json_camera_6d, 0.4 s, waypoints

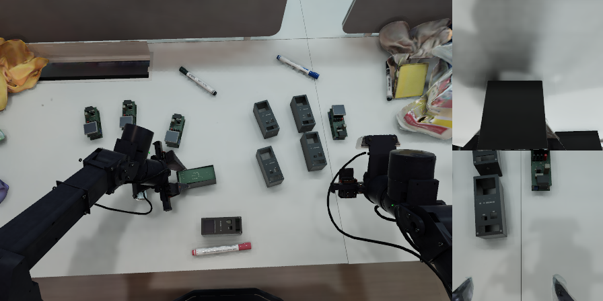R 288 51 645, -3 -22 97, 100 -3 2, 57. L -105 70 745, 55 20 81, -21 -91 36, 39. Camera 756, 1 -38 -93
{"right": {"position": [0.288, 0.051, 0.645], "rotation": [-0.025, -0.974, -0.225, 0.999, -0.030, 0.019], "gripper": 0.057}, "left": {"position": [-0.105, 0.070, 0.745], "rotation": [-0.809, 0.371, 0.455, -0.213, -0.907, 0.362], "gripper": 0.039}}

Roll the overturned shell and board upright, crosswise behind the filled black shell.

{"right": {"position": [0.288, 0.052, 0.645], "rotation": [-0.025, -0.974, -0.224, 0.999, -0.030, 0.019], "gripper": 0.057}, "left": {"position": [-0.110, 0.062, 0.718], "rotation": [-0.831, 0.161, 0.532, -0.006, -0.960, 0.280], "gripper": 0.000}}
